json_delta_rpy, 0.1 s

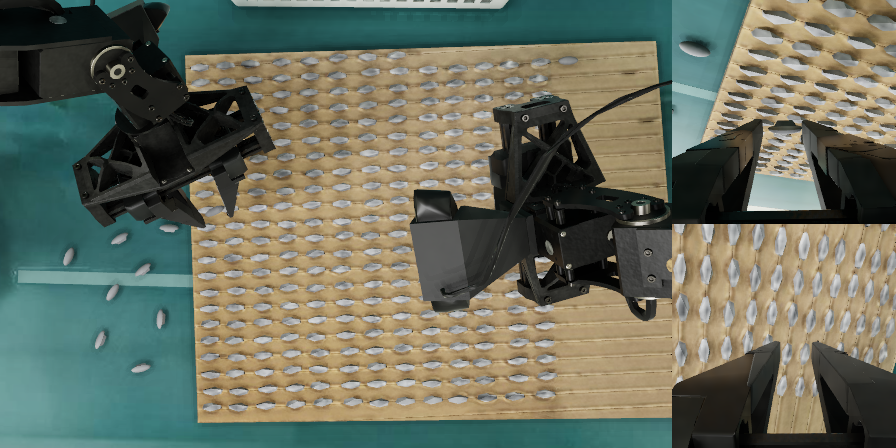R 65 -112 74, 30 22 -93, 92 20 35, 12. L 44 142 62, -40 -17 -90, 43 -90 -2, 17. Camera -5 10 686, 5 3 -100, 1 -100 -3

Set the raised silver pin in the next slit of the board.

{"right": {"position": {"x": -9.9, "y": 9.2, "z": 2.6}, "rotation": {"roll": 0.1, "pitch": -2.1, "yaw": 1.0}, "grip": 0.23}, "left": {"position": {"x": -4.9, "y": -13.9, "z": 2.3}, "rotation": {"roll": -0.5, "pitch": 0.2, "yaw": 0.0}, "grip": 0.24}}
